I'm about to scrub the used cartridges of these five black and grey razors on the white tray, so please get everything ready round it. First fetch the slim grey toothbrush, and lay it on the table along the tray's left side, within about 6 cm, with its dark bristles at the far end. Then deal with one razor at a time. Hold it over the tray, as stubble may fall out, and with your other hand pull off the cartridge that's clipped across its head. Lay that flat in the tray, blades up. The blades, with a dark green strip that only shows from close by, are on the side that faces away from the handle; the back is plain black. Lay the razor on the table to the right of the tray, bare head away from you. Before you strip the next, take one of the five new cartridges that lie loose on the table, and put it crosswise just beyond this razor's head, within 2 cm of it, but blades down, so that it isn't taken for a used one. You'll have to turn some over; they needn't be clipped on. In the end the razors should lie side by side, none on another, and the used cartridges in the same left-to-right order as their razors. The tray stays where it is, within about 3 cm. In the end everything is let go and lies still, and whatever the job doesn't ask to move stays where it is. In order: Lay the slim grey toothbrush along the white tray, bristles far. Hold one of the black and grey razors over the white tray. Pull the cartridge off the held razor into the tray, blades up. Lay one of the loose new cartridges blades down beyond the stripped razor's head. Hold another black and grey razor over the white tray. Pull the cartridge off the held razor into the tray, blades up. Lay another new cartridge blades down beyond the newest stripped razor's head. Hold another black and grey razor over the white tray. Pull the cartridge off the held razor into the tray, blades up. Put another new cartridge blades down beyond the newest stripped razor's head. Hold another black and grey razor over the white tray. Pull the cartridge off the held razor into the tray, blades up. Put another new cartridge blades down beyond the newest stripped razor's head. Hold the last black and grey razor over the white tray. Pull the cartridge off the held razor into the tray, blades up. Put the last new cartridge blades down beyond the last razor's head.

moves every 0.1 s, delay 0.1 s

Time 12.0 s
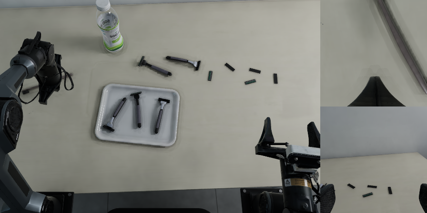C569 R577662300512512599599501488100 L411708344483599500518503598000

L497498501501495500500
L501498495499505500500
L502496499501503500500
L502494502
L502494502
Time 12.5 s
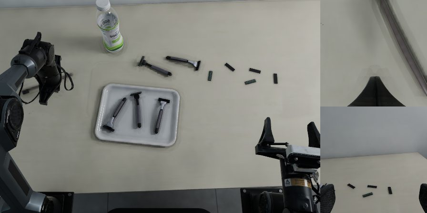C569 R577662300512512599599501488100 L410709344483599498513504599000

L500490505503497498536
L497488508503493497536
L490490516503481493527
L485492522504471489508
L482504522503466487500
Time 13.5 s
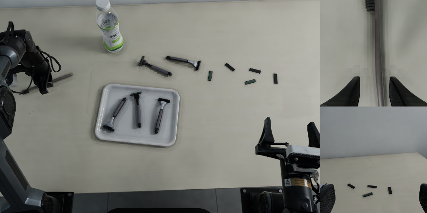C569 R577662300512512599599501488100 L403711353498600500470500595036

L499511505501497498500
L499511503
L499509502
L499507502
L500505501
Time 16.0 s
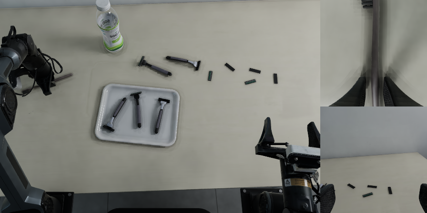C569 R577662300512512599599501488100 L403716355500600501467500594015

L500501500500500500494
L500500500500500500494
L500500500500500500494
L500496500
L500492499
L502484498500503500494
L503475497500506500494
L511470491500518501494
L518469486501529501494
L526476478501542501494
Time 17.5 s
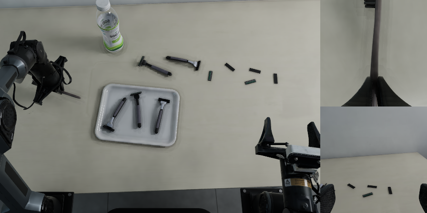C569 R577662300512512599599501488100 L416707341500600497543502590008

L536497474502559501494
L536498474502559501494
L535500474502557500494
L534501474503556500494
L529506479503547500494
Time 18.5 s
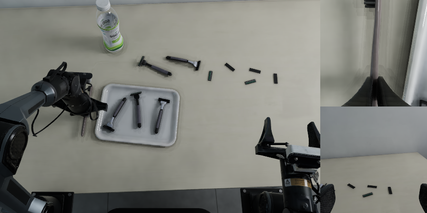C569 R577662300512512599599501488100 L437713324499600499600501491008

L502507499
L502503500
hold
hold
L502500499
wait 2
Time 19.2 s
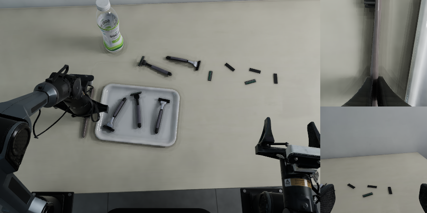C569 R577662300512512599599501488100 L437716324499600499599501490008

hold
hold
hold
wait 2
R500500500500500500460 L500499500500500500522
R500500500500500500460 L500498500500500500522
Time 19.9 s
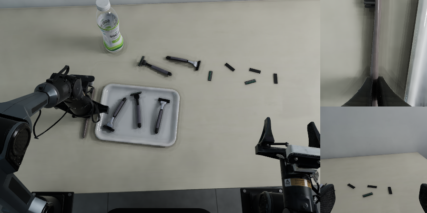C569 R577662300512512599599501488093 L438716324499600499599501489010

R496495503497497496460 L500497500500500500516
R491490506494494492462 L500495500
R479478517488485482475 L500487500
R469469526483478472490 L500479500501501500500
R457466536480471465500 L498465495507502497500
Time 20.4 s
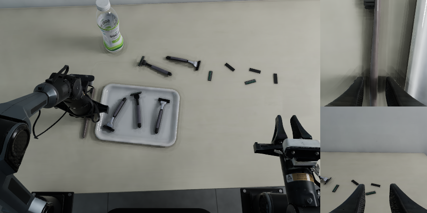C569 R573658303503520598599490499030 L438715324500600500599500489028

R450469542480467461500 L497454492513504494500
R443480545482465461500 L494443483523506488500
R439488546484464463500 L491438477530508483500
R434499543487464467500 L490437476536509480500
R432506539488464469500 L491437477538510480500
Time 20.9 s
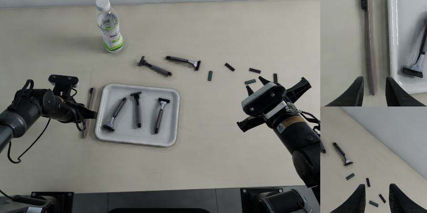C569 R551647321477549584571449549029 L436694317516596525597489480028

R430514533490465471500 L493442479536509482500
R429519529492466473500 L495447480533509483500
R428527523493466475500 L500460483525508487500
R429530518494466477500 L504471487518508490500
R430535511494467478500 L505483492510506494500
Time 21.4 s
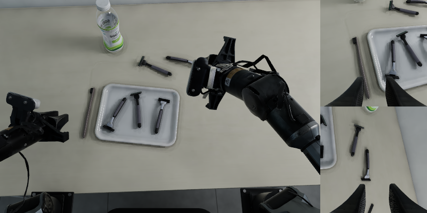C569 R522654336465572560515441579029 L432673310540569560591480464028

R431538506495468479500 L504491496504504496500
R433543500495468481500 L504496497501502498500
R434546496495468482500 L503497498
R438549490496469483500 L502498499
R440550486496469483500 L502498499
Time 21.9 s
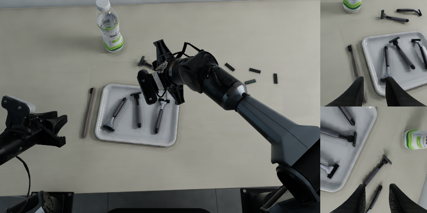C569 R493671338464585538462449577029 L432671309544564563589480459028

R444553481496469484500 L502498499
R447555477496469485500 L501498499
R453554474496471486500
R458552472496473487500
R470539477497480490500
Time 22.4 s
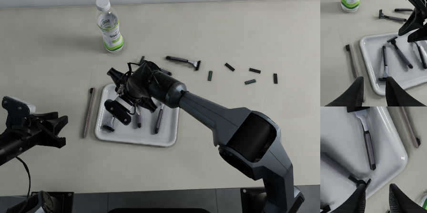C569 R470693331471594519424465554029 L433671308545564562588478459028

R480528482497485493500
R491514490498492496500
R497505496499497498500
R499501498
R500501498
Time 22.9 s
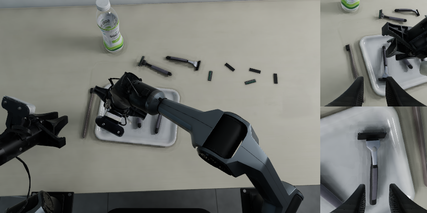C569 R463702325475596513414472542029 L433671308545564562589478459028

R500501498
R500502498
hold
hold
hold
hold
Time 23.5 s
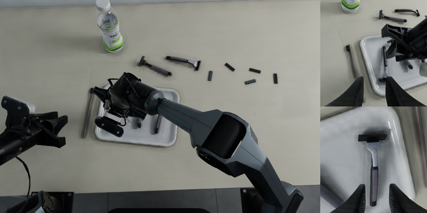C569 R463703325475596512413473542029 L433670308545564562589478459028

hold
R500502501
R500505502
R499512503
R497518506
R496522508
R495523509
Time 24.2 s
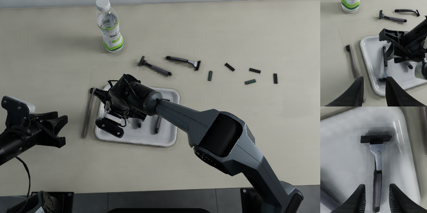C569 R463707325477597511413474542029 L433670308545564562589478459028

R495517509
R496511508
R497504507
R498500507
R498499506
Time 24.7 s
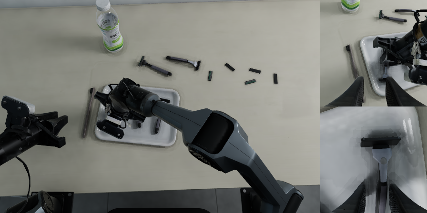C569 R462713326477597511412475541029 L433670308545564562589478459028

R499499505
R499499505
R499499505
R500499504
R500500502
hold
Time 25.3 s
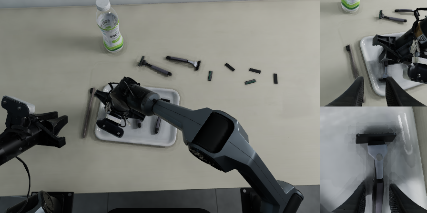C569 R462713327476596512413473542029 L433670308545564562589478459028

hold
hold
hold
R501500500499500500471 L500500500500500500536
R501500500499500500472 L500500500500500500536
R501500500499500500486 L500500500500500500523
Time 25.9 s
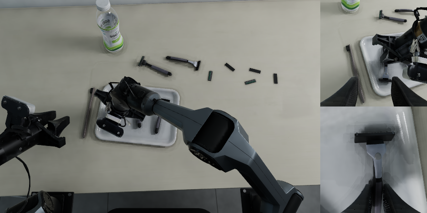C569 R461713327475596512413472542013 L433670308545564562589478459050

R501501500500500500489 L500500500500500500506
R501500500500500500489
R501500500500500500489
hold
R502498499
R502494499
R506483497498502501490 L504499501501502499500
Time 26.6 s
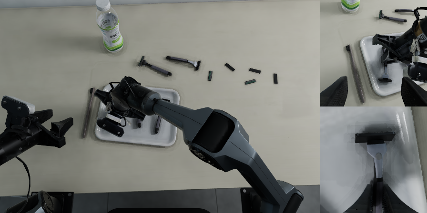C569 R461713327475596512413472541012 L433670308545564562589478459064

R510473495496503502490 L507498501501504499500
R517456492489509507490 L524494503503512497500
R523444490484515511490 L539491505505520496500
R530439487475523517490 L559488508507529494500
R534439484470529521490 L570487510508535492500
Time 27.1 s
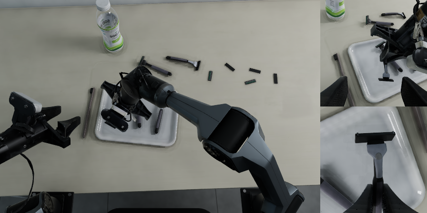C569 R468701326468595503422472556012 L441667309555559558581478446064

R536446482465532524490 L574490511509537492500
R535453481464533526490 L573494512510536492500
R532464482466531525490 L563500511508529494500
R529472483468529524490 L555505509506522495500
R520480487476521519490 L541508506504513497500
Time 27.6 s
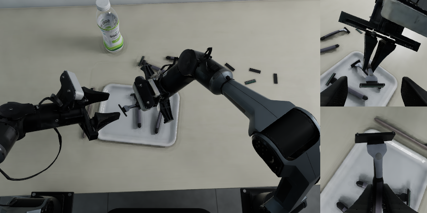C569 R484683321437576486466489593012 L470665313583547530544478413064

R513484490483514514490 L530511506502506499500
R505488493492506508490 L518511506
R501490494497502505490 L512510506
R499492495499499503490 L507508504
R498493495 L503506502
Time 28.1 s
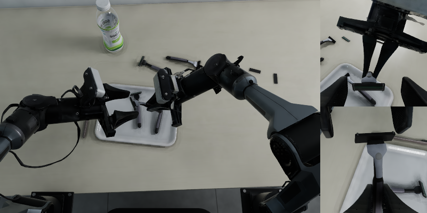C569 R489681319425564486485503599012 L480667315586544524536479409064

R498493496 L501505501
R498493495 L501505501
R498494496 L501505501
R498495498 L501505501
R499498499 L501504501
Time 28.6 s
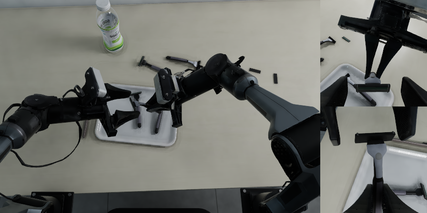C569 R489679318424563485484504599012 L480667315586544525537479409064

L500503500
hold
hold
hold
L500501500500500500460
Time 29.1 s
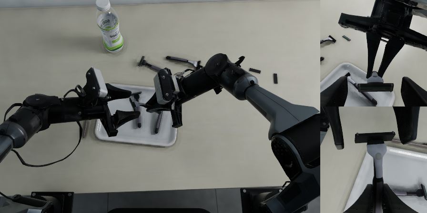C569 R489679317424563485483504599012 L480668315586545524537480409064

L500501500500500500460
L500501500500500500460
L500500500499500500463
L500500500499500500463
L500500500499500500463
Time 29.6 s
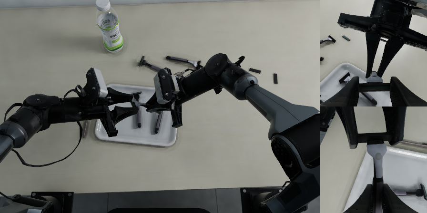C569 R489679318424563485483504599012 L481668315586545524536480409038

L498500499
L496499499
R503500497499503498490 L491499497
R506501495498506497490 L487498495
R521505486494517491490 L485498494
R536510478490527485490 L484499495
R548516471486537479490 L486507498500501507490
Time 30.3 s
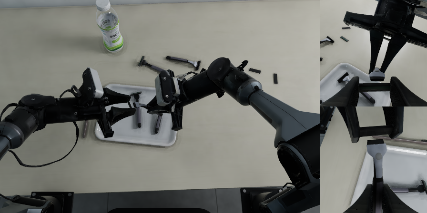C569 R492678315425565490493507600012 L478667314587544523535479409038

R552520471484544476490 L491510497500504511490
R548523475484546476490 L491521499500510523490
R544524481485545477490 L488531504501513534490
R537527487486544477490 L484544507500517544490
R532528492486544477490 L481552508500518551490
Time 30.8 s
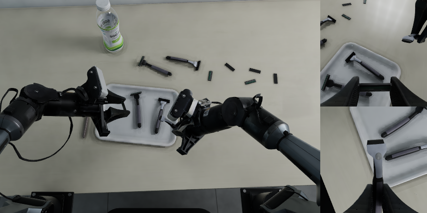C569 R510683301449586508550522584012 L474674315574566515530489405038

R525533497486547476490 L478555509500519554490
R521537500485549475490 L477555511501519555490
R514543505484550473490 L476553512502519553490
R508546508483551473490 L476552511501519553490
R505546510486544476490 L478546509501516544490
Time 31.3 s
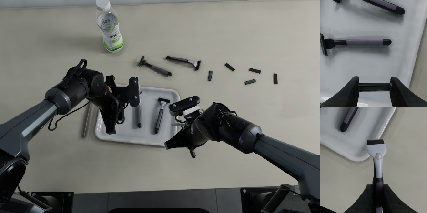C569 R517696298488599507595509531012 L468697319514599502503502400038

R504545509489537479490 L480541508501513537490
R505540506493523486490 L486532506501508523490
R506535503497513491490 L490525505501504513490
R506526502499505496490 L494516503502501506490
R504520503 L497510504502501503490
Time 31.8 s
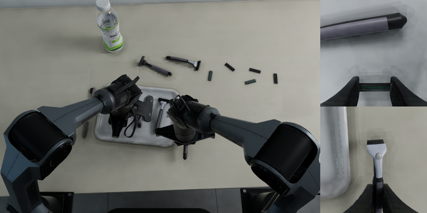C569 R518710300510599493599490492012 L463713320476597502488499401038

R504514503 L499504504
R505511502 L498502502
R506509501 L498501502
R506509501 L498501502
R506508501 L498501502
R506508501 L498501501
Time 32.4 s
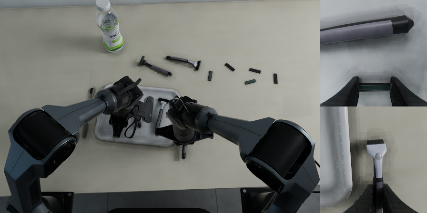C569 R517713301509599494599490491012 L463715321475597503488500401038

R505507501 L498500501
R504504501 L498500501
R502502501
hold
hold
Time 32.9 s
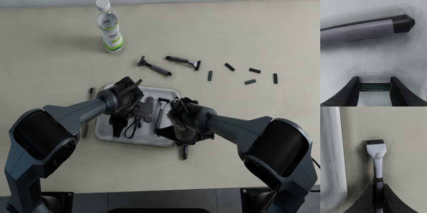C569 R518714301510599494599489491012 L463715321474596504487501401038

hold
R500500500500500499517 L499500499500499500514
R500500500500500500517 L499500499500499500511
R500498500500500500513 L499495499500500500510
R499496500 L500491498
R499488501 L499479500503496496500
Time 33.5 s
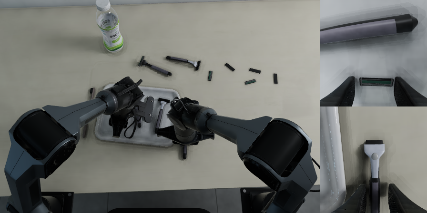C569 R519715301511599494599489490027 L463715321474596505487501401048

R499481502 L498468501507493493500
R502473514505500500500 L497458505516483485500
R506469527509501501500 L496455510524476478500
R515472547515501501500 L497458514529471473500
R522476562519502502500 L499460516532469471500
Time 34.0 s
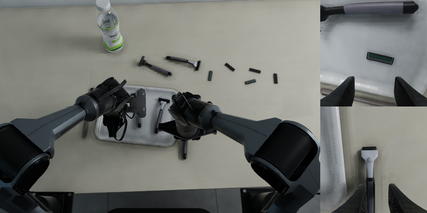C569 R520709306511599499599489489027 L460703322486597518506519402048

R526482572522502502500 L499468515526475477500
R525485578524502503500 L500474512520482482500
R524488580525502503500 L501482509511490490500
R525492581525502503500 L502488506506495494500
R524497576523502502500 L502491505503498497500
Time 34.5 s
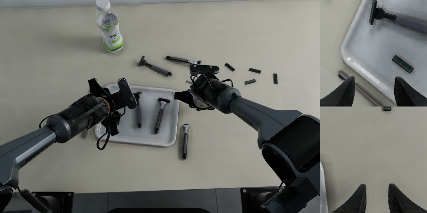C569 R533704333511596526598493482027 L459695325501591542539538416048

R522499571522501502500 L502491504503499497500
R515499555517501502500 L502491504503500498500
R509497541514500502500 L502492504503500498500
R502496525508500501500 L501493503
R498495514505499501500 L501496502
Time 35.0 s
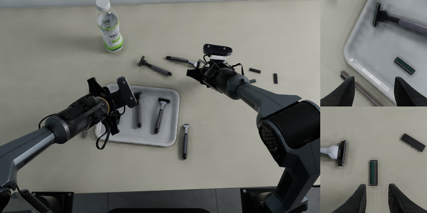C569 R542706354511588546598498479027 L460694326502590544540539417048

R497494508503499501500 L501497501
R497494506
R497495505
R497495505
R497495505
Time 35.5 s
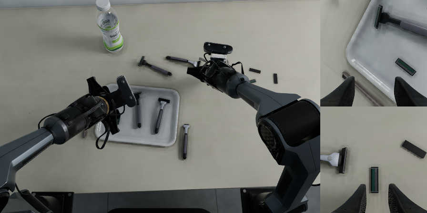C569 R542706356511587548598499479027 L460693326502590544540540418048

R498496503
R499498502
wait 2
R500502501
R501505502
R501513504
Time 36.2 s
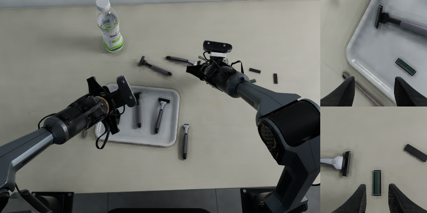C569 R541705357510586550598500480027 L460693326502590544540540418048

R502520506
R502525507
R503526508
R502521506
R502515504
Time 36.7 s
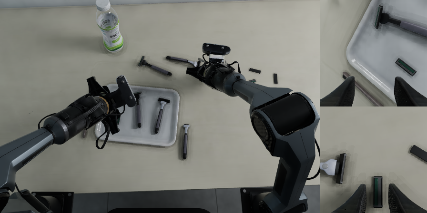C569 R542713360510586550598500480027 L460693326502589545540540418048

R501508502
R501504501
R501503500
R501503499
R501503499
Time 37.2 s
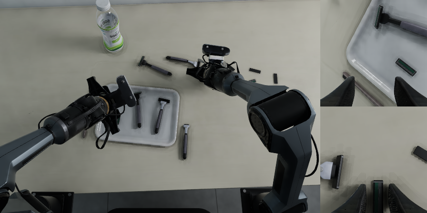C569 R542715361510586550598500480027 L460693326502589545540540418048

R501503499
R500503499
R500503499
R501503499
R501503499
R500502499
R500502499
R501502498499501500473 L500500500500500500514
R501502498499501500473 L500500500500500500514
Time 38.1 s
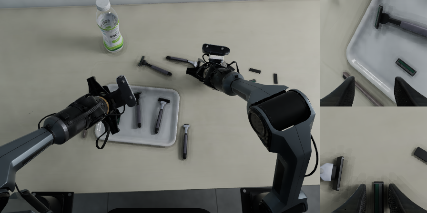C569 R542715361510586550598500480021 L460693326502589545540540418051

R500502498499501500487 L500500500500500500508
R499502498499500500491
R499502498499500500491
R499502498500500500491
R499497498
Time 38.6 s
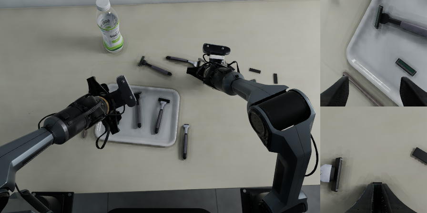C569 R543715361510586550598500479010 L460693326502589545540540418061

R500493498
R498479496498501502491 L500499500500499498500
R496466494498502504491 L501498500501499497500
R490447487495505511491 L506491497505496489500
R484432483494507517491 L511486494508494482500
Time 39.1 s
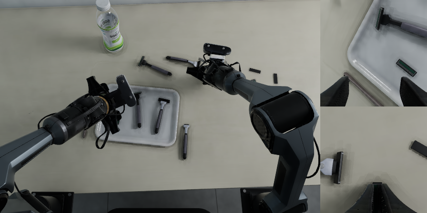C569 R542712359509588546597502477010 L460691326504589546541540418061

R477425474490511524491 L517477489511490470500
R473424467487513528491 L522471486513488461500
R471425462485514531491 L526465485510487453500
R469425458483514533491 L529463484507488449500
R467428455482515536491 L529463484503490449500
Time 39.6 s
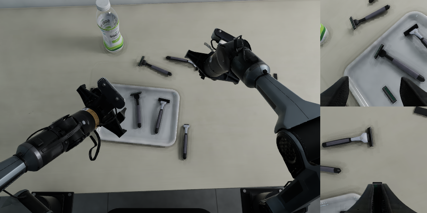C569 R531687347484594529586528456010 L467680322534571561569526432061

R477448469488511525491 L519474489498494462500
R476450467488512526491 L519473488494496460500
R472449461485515531491 L523470483487501456500
R464443451480519540491 L527465479482503450500
R458449443476521545491 L529464477476506449500
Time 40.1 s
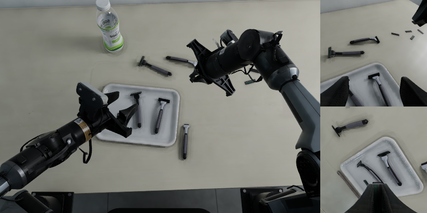C569 R519667332451586515558546433010 L477667317564544563576475440061

R456456440475522548491 L529464477473509451500
R458466443475522546491 L527467478469512455500
R461471449477522544491 L526472479467515459500
R470478464484518534491 L526480484470515468500
R479482474490513525491 L526483488476513475500
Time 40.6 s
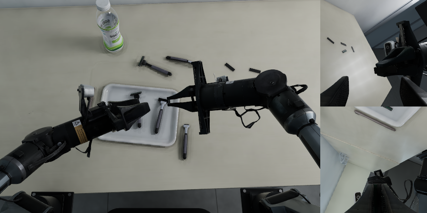C569 R502655310413547513505535406010 L488652309590514541533416457061

R489485487497507514491 L524490493485509485500
R496488494501504507491 L522497496492505492500
R499490497503501503491 L517500500496502496500
R501492497503500502491 L512502502498500498500
R501493497503500501491 L507502504
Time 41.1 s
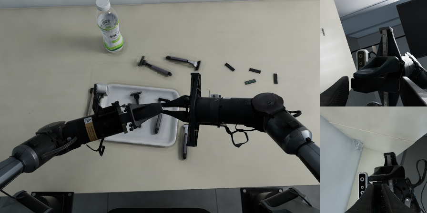C569 R498653306408535519491527404010 L497649305595505530514406470061

R501493496 L504503504
R500494497 L502503504
R500496498 L501504504
L501504504
L501504504
